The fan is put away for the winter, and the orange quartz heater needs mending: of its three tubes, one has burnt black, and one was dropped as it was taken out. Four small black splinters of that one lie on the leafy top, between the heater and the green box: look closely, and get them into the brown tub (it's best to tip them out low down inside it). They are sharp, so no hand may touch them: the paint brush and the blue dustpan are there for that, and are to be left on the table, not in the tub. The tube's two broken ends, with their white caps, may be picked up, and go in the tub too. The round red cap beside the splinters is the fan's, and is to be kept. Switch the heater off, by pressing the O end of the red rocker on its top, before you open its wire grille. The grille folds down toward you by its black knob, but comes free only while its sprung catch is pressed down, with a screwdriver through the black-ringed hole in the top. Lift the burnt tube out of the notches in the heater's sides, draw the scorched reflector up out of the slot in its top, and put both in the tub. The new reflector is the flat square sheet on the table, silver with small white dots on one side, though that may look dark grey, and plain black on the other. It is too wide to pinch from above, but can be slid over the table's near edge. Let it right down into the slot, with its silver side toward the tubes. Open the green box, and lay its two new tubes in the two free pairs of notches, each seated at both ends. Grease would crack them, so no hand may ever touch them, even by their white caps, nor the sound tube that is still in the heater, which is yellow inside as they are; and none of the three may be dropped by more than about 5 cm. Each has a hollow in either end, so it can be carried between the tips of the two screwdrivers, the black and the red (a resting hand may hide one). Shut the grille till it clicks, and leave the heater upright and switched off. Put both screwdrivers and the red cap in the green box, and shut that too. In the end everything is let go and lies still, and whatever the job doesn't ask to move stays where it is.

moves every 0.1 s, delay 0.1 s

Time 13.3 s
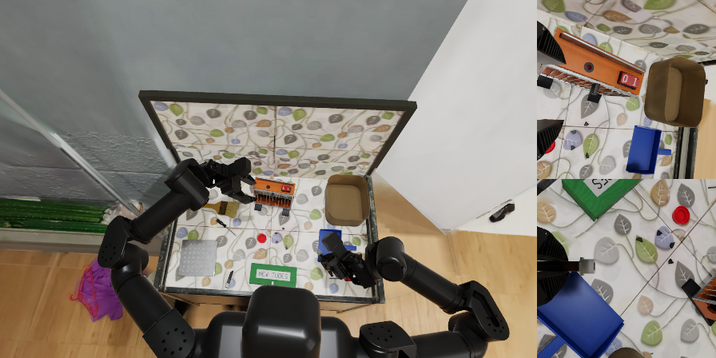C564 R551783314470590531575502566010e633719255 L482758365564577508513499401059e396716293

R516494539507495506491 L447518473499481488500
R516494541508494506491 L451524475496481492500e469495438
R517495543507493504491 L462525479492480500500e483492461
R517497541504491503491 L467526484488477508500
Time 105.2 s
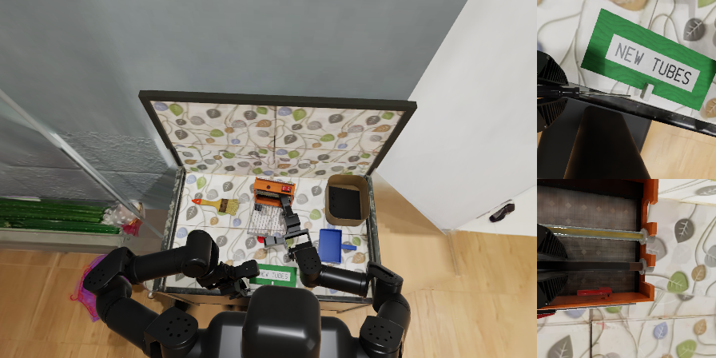C564 R511779377472494596499400493012e593758278 L475797284532594490522482404014e386728278

R499499500500500500491
R499499500500500500491
R499499500500500500491
R499496500
R499494500
R498493498
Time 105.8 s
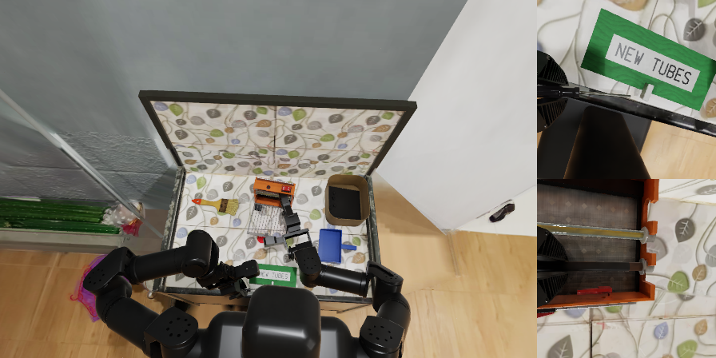C564 R511778377472494596499400494010e593758278 L475797284532594490522482404014e386728278

R499495497
R499498495
R499500494
R498500490
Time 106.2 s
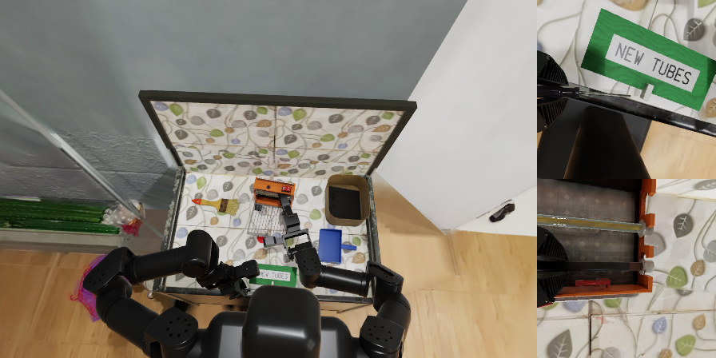C564 R510776376472494596499400493010e593757278 L475797284532594490522482404014e386728278

R497501487
R497501481
R496501477
R495500473
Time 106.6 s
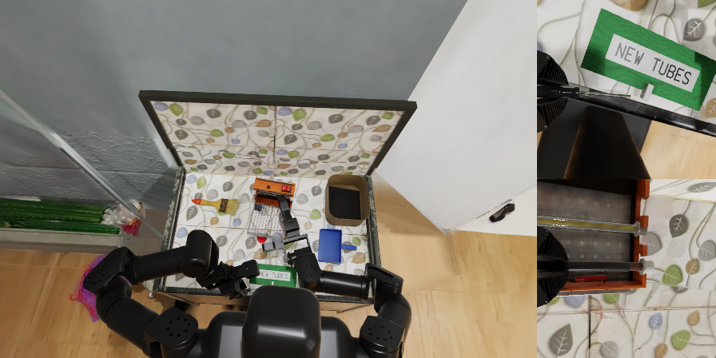C564 R509776371472494596499400493010e594758277 L475797284532594490522482404014e386728278

R494498471
R496499482
R497501494
hold
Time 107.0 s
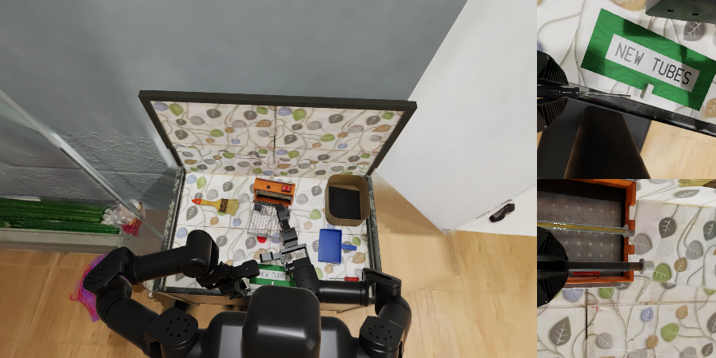C564 R507775362472494596499400493010e595759274 L475797284532594490522482404014e386728278

hold
R512501499498499502491
R523501497495498503491
R543501496491498506491
R553500494488497509491
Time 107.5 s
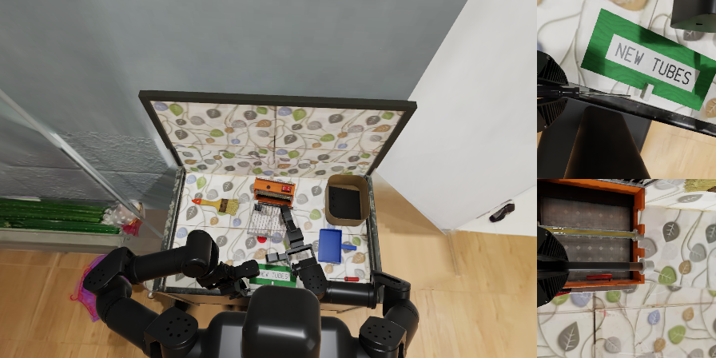C564 R514776361470499595503400500010e602756270 L475797284532594490522482404014e386728278

R564498495487497509491
R565496495487496510491
R565496501487498509491
R562497506485499509491
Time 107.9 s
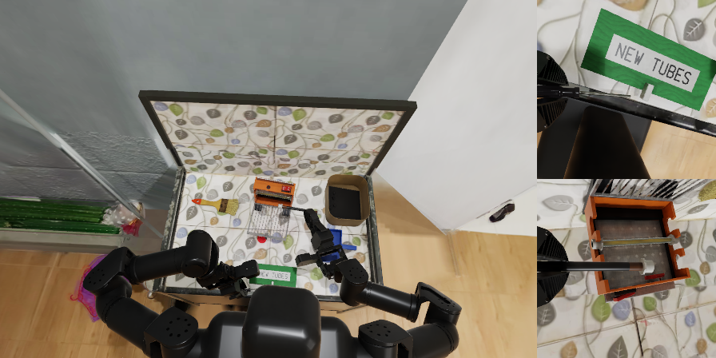C564 R539778358463514592516404521010e624740257 L475797284532594490522482404014e386728278

R548497509482506509491
R539499511479513507491
R525496510478513509491
R528494513479513508491
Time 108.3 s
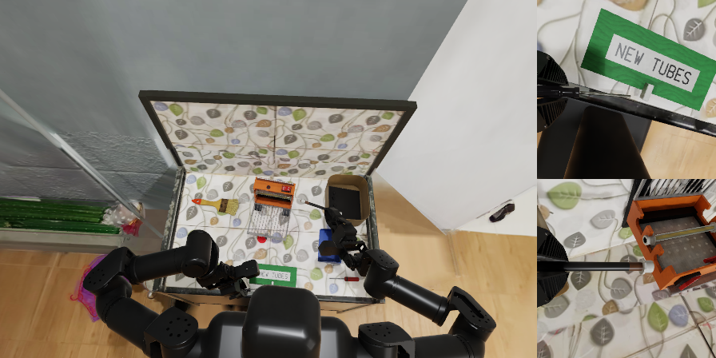C564 R558780360470537588533418546010e632726251 L475797284532594490522482404014e386728278

R529493516479513508491
R529494518479513508491
R529494521479514507491e492507518
R529495521479514508491e489511524
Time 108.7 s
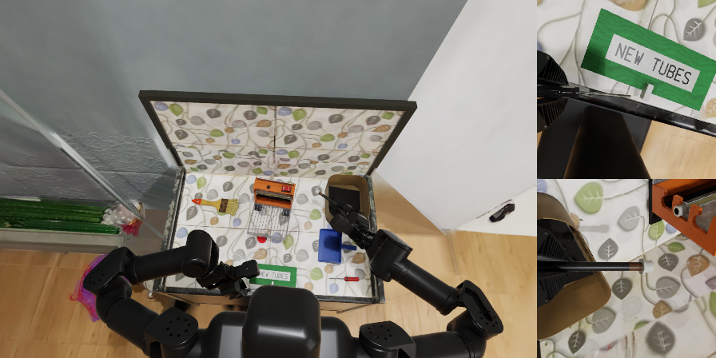C564 R570781364480563575553442562010e632723256 L475797284532594490522482404014e386728278

R527496520479514509491
R528498519478514508491
R521510516484511506491
R517522514490508504491
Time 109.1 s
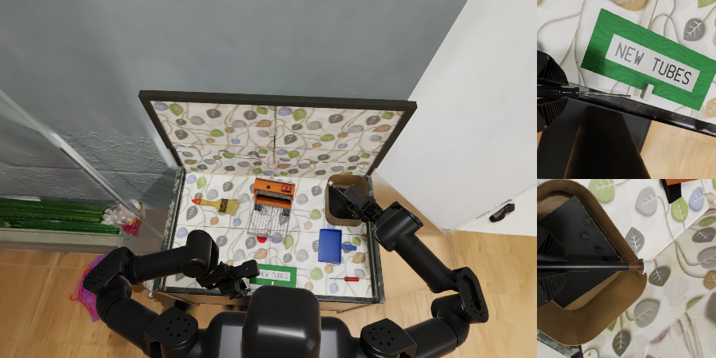C564 R581782371484582555570470565010e626726267 L475797284532594490522482404014e386728278

R509540504493504502491
R504543501
R500539497
R500531497
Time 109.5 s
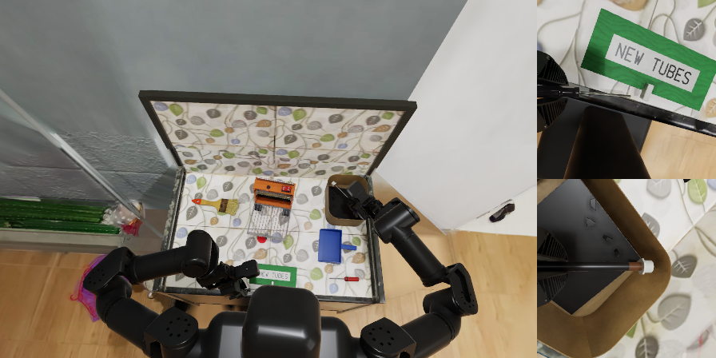C564 R584796373484585550575477563010e623730270 L475797284532594490522482404014e386728278

R499515500500500500514
R499507499500500500513
R500501500500500500510
hold
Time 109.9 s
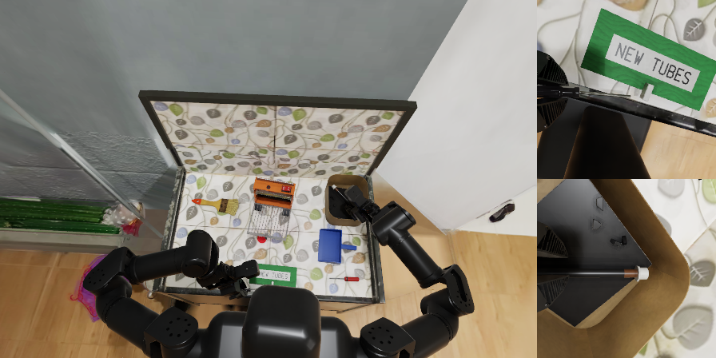C564 R584801373484585550575477563019e623732269 L475797284532594490522482404014e386728278

hold
hold
hold
hold
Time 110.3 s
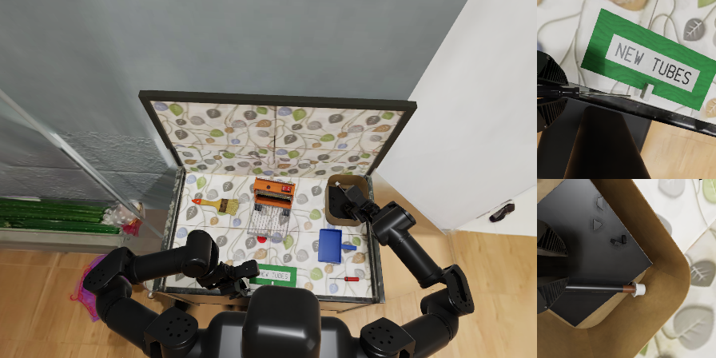C564 R584802373484585550575477563021e623732269 L475797284532594490522482404014e386728278

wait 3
R499488500 L502506499503498500490
R499476500 L504512497505496500490
R499464501 L503512492503497501490
R501461500 L502509493
R500461500 L504507495501499500490e499497501
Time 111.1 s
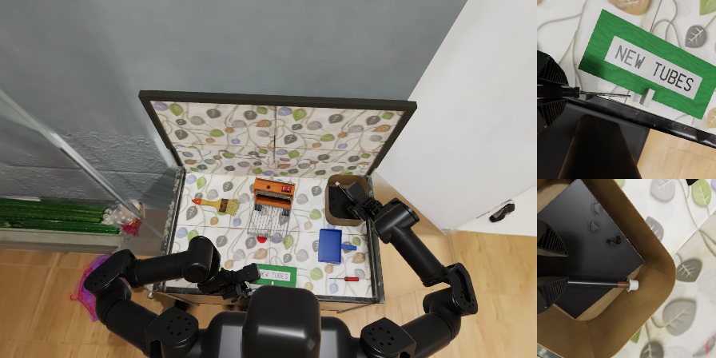C564 R584793372484586549575478563021e624729270 L476801284531595497527489404014e386730276

R499470488500495500500 L507505498e501497505
R499477475498490500500 L506503500
R501486476498492499500 L507501501
R500493475498492498511 L506501501
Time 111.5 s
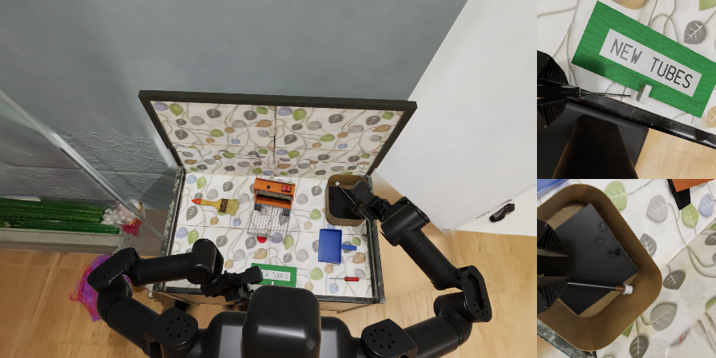C564 R584782366480587546569479569021e628722266 L479802283531595499528490404014e387730278

R498499467496489499511 L506500501
R500500464496488499508 L507500501
R500502463496489499500 L506500502e503496508
R499504462496489499500 L505499501e502494507
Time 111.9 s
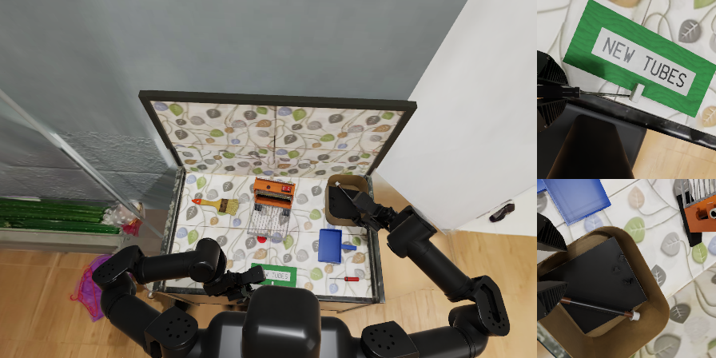C564 R583780353475589538558482580031e633715258 L481803284531595499528489404014e389731280

R499504462496488499500 L503499502
R500506463496488499500 L503498501
R500508463496489499500 L502497500
R500510462496489499500 L501496500
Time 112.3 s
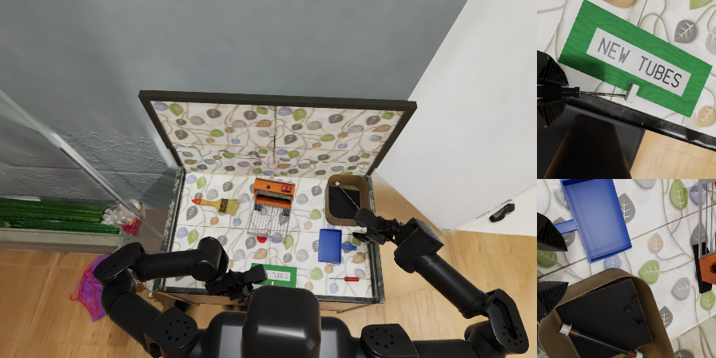C564 R582782338470591529543486589031e636708248 L482802284531595499528489404014e390729282

R499511463496489499500 L501495501
R500513463496489499500 L501493502
R499514463496489499500 L501492502e499489505
R500515463495490499500 L502486506e500486508
